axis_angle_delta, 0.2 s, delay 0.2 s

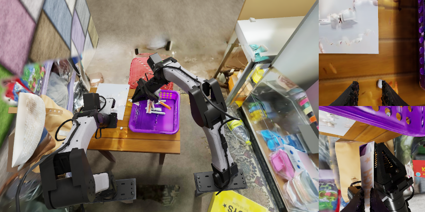R 349 109 138, -30 81 -50, -94 -34 1, 8. L 293 215 66, 41 -21 -89, -18 -97 14, 26. Camera -105 24 855, 50 -3 -87, -8 -100 -1

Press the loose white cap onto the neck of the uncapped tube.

right position: 0.0 0.0 0.0; rotation: -0.70 0.67 -0.25 0.1; gripper: 0.2
left position: -2.3 -1.2 -0.6; rotation: 0.09 -0.88 -0.47 19.6; gripper: 2.7
